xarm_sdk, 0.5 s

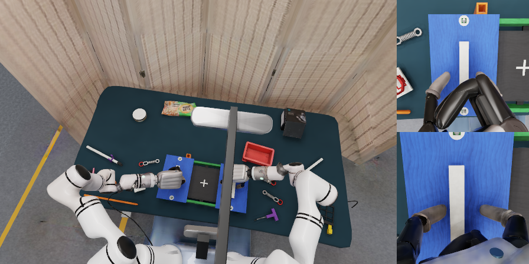R 336 -122 85, -17 1 -98, 7 100 0, 43, tips 14 91 126, 5 129 152, -8 77 94, -25 82 78, -43 75 77. L 346 147 116, 26 -2 -97, -7 -100 0, 43, tips 22 91 124, 44 127 144, 34 76 79, 51 74 70, 61 80 51. Camera 14 26 1205, 46 3 -89, 10 -99 2
right.set_servo_cartesian([336.3, -122.0, 85.4, -179.7, -10.1, 175.9])
right.set_gripper_position(355)
right.move_thumb(13.5, 90.8, 126.2)
right.move_index(4.6, 129.5, 151.9)
right.move_middle(-8.0, 77.5, 94.0)
right.move_ring(-24.7, 81.7, 77.5)
right.move_little(-43.1, 75.4, 77.0)
left.set_servo_cartesian([345.9, 147.3, 116.0, 179.9, -15.0, -3.9])
left.set_gripper_position(368)
left.move_thumb(21.6, 90.5, 124.0)
left.move_index(44.5, 127.0, 143.5)
left.move_middle(34.2, 75.7, 78.8)
left.move_ring(51.0, 74.5, 69.9)
left.move_little(60.8, 80.4, 51.2)

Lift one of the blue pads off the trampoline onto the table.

right.set_servo_cartesian([336.6, -130.2, 77.9, -180.0, -10.1, 175.9])
right.set_gripper_position(345)
right.move_thumb(13.5, 90.8, 126.3)
left.set_servo_cartesian([346.0, 147.4, 116.0, 179.9, -15.0, -3.9])
left.set_gripper_position(353)
left.move_thumb(21.7, 90.5, 124.0)
left.move_index(44.5, 127.1, 143.6)
